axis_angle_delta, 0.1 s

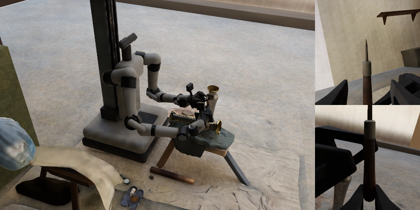R 572 -56 459, 2 98 19, 98 -6 21, 11. L 552 -48 496, 77 -46 44, -42 -89 -20, 42. Base. Camera 798 -1384 1372, -31 76 -56, 93 38 0

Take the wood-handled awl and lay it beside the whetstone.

right gripper: 0.0
left position: 0.5 -0.3 0.2; rotation: 0.40 0.92 -0.07 0.1; gripper: 4.2
base: 0.0 0.0 0.0
